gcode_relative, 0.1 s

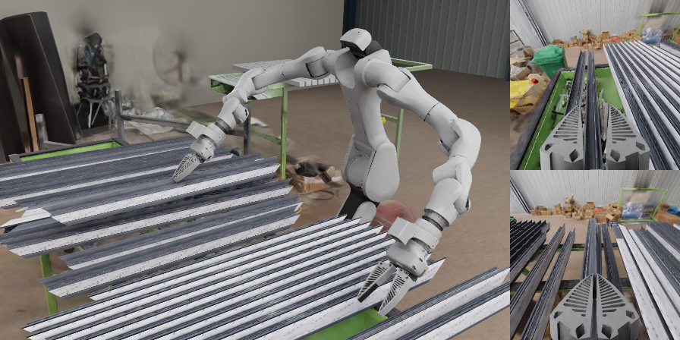R 672 -78 278, 73 16 -66, 21 -98 0, 4. L 385 785 226, 74 18 -65, 18 -98 -6, 63. Camera 1019 1682 955, -33 -88 -34, -94 35 0

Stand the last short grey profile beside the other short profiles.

T1 G91 G1 X-3.2 Y24.6 Z-2.7 A-0.1 B0.0 C-0.1 S0.0
T2 G91 G1 X0.0 Y0.0 Z0.0 A0.0 B0.0 C0.0 S63.1
